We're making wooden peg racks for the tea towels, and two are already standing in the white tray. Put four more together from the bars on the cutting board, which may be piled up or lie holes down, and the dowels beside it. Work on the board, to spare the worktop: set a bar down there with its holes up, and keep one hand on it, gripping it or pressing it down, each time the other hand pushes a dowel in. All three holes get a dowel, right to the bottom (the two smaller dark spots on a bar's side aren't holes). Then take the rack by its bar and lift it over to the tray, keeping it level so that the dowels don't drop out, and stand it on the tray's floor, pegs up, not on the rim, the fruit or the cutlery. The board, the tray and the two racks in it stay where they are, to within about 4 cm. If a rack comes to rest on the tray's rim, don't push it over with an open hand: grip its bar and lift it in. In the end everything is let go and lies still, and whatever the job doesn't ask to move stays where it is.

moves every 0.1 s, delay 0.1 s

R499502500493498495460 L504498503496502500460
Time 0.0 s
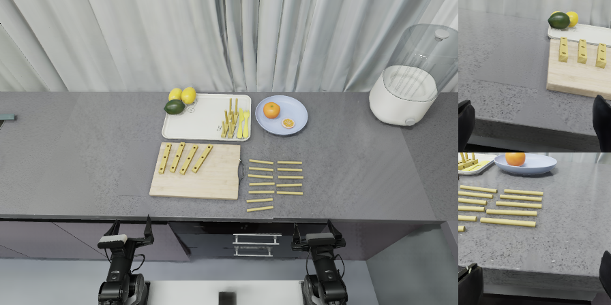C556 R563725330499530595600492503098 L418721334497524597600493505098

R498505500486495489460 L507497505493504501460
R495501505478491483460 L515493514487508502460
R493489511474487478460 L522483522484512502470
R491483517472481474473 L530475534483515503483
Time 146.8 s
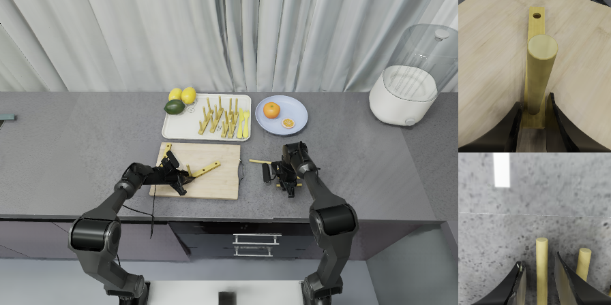C556 R547735370500600501497499600017 L460729376559572536551501414018

R499503501500500500490 L501502498
R499502502500500500493 L501502498
R499501501500500500493 L501502498
R499500500500500500493 L501502498
R500490501502501500493 L501502498
R500480503505503500493 L501502498
R495467514516510501493 L501502498
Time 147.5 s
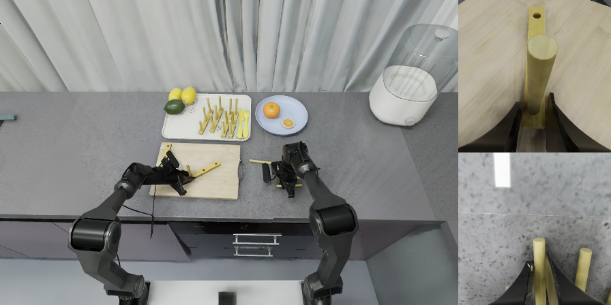C556 R547734370500600502497498600008 L460729376559572536551501414018

R491457525527516502493 L501502498
R476451529537520507493 L501502498
R463450529542521511493 L501502498
R453451524542519519493 L501502498
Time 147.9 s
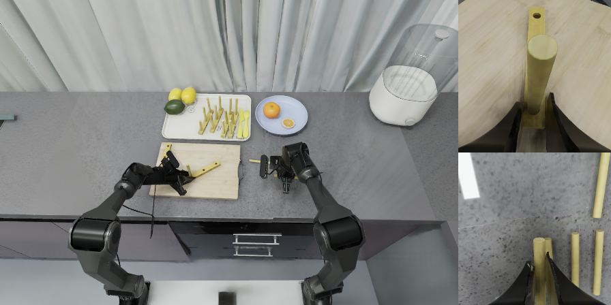C556 R543722374499596527514474595008 L460729376559572536551501414018

R448451523541517526493 L501502498
R445450521538514533493 L501502498
R443448521536511539493 L501502498
R440447519531506544493 L501502498
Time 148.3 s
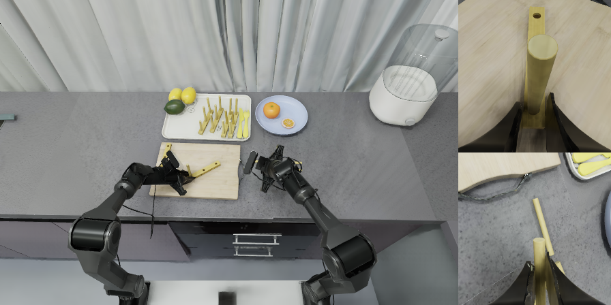C556 R527712378488578561542448574008 L460729376559572536551501414018

R437447517527502547493 L501501498
R436448514521497550493 L501502498
R434449510516493552493 L501502498
R440454509512490547493 L501502498
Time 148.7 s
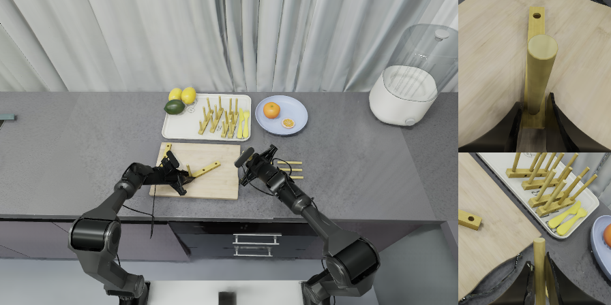C556 R511703382465552578570459558008 L460729376559572536551501414018

R452463505507489538493 L501502498
R450465502504485539493 L501502498
R446466500499480542493 L501502498
R442464500496476547493 L501502498
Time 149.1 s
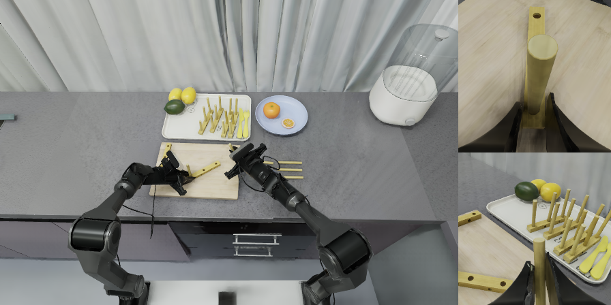C556 R497699386445532577578488561008 L460729376559572536551501414018

R446465502494475544493 L501502498
R452466503494476540493 L501502498
R464475502498482529493 L501502498
R473483500501487521493 L501502498
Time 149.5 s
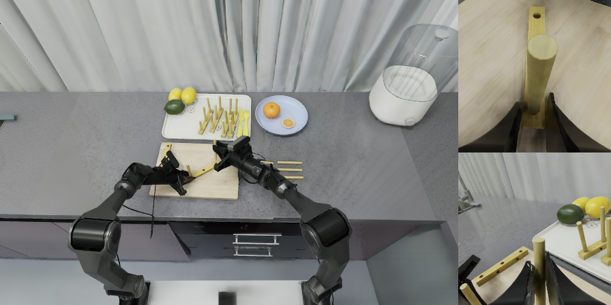C556 R483699390424515563564525572008 L460729376559572536551501414018

R479488495504491514493 L501502498
R482489492505493512493 L501502498
R485483489506494511493 L501502498
R486479487505494511493 L501502498
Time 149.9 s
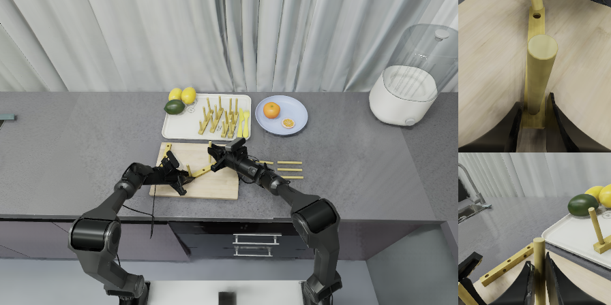C556 R478707392420513559560531574008 L460729376559572536551501414018

R489473488505495511493 L501502498
R491469490506495511493 L501502498
R492467491507495511493 L501502498
R493466491507495511493 L501502498
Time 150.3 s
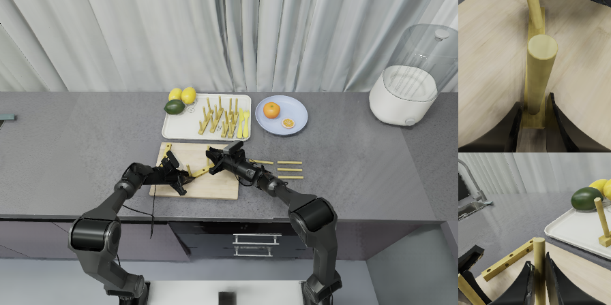C556 R477709391420514558559532574008 L460729376559572536551501414018

R493466491507495511493 L501502498
R493466491507495511493 L501502498
R493469492506496510493 L501502498
R495474493505497508493 L501502498
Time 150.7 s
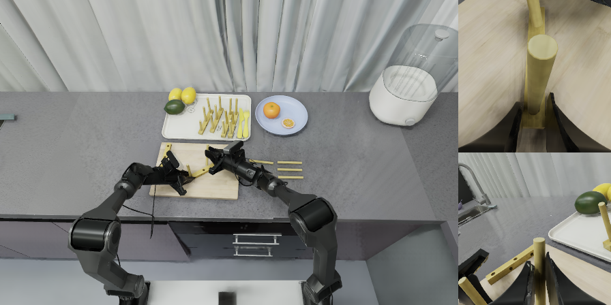C556 R476707391419510557557533575008 L460729376559572536551501414018

R496479495504498505493 L501502498
R498487496503498503493 L501502498
R499494498 L501502498
L501502498
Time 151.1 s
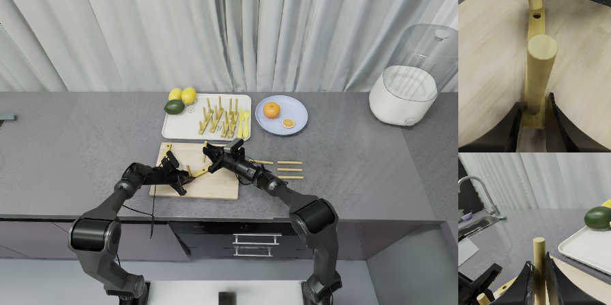C556 R475701389417503556553533578008 L460729376559572536551501414018

L501502498
L501502498
R499509498500500501493 L501502498
R499517496 L501502498
R499525495 L501502498
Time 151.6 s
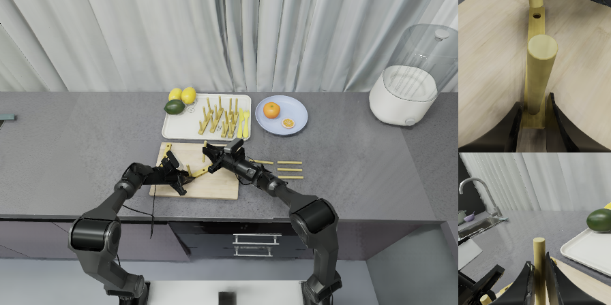C556 R475701389417500555552532579008 L460729376559572536551501414018

R499533495 L501502498
R499532497 L501502498
R500529499 L501502498
R500523500 L501502498
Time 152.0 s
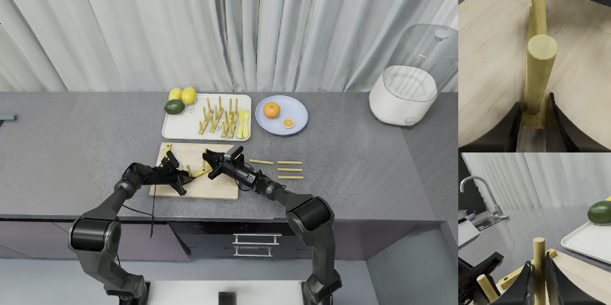C556 R474708387416501555552533579008 L460729376559572536551501414018

R500520500 L501502498
R501518500 L501502498
R501517500 L501502498
R501514499 L501502498
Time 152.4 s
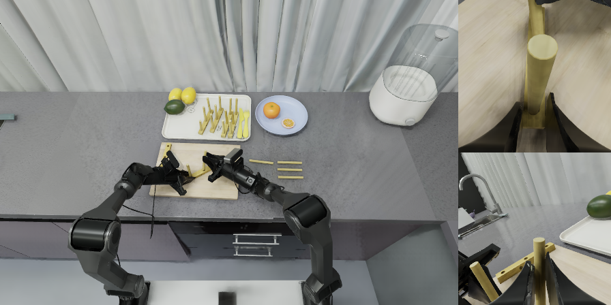C556 R474711387416501555552533579008 L460729376559572536551501414018

R501512499 L501502498
R501510499 L501502498
R500510500 L501502498
R500510500 L501502498
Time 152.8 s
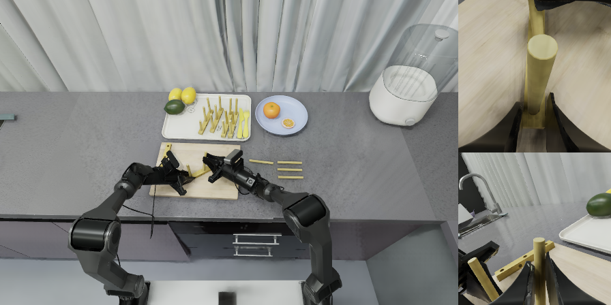C556 R474712387417500555552533579008 L460729376559572536551501414018

R500511499 L501502498
R500508499 L501502498
R501506500 L501502498
R501507500 L501502498
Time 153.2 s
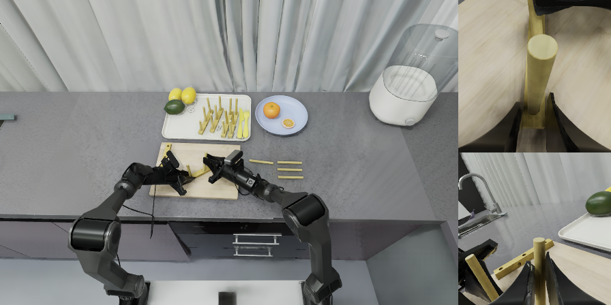C556 R474714387417500555552533579008 L460729376559572536551501414018

R501507500 L501502498
R501506500 L501502498
R501506501 L501502498
R502506502 L501502498
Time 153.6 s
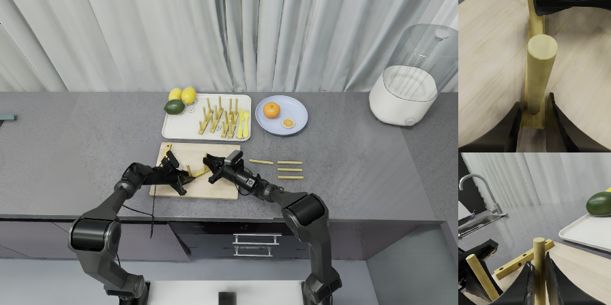C556 R474714387417500555552533579008 L460729376559572536551501414018

R503506504 L501502498
R504506506 L501502498
R505506507 L501502498
R505506507 L501502498
R505506507 L501502498
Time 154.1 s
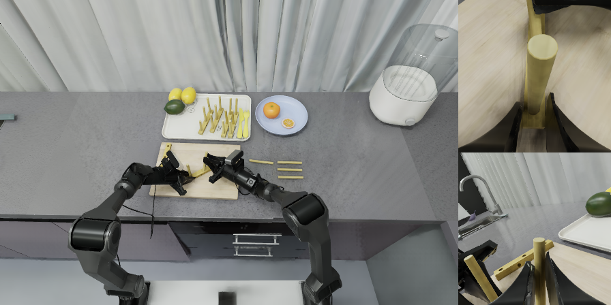C556 R474714387416499555551534579008 L460729376559572536551501414018

R505506507501501497493 L501502498
R504506506502502497493 L501502498
R503505505504502496493 L501502498
R502505504505501495493 L501502498
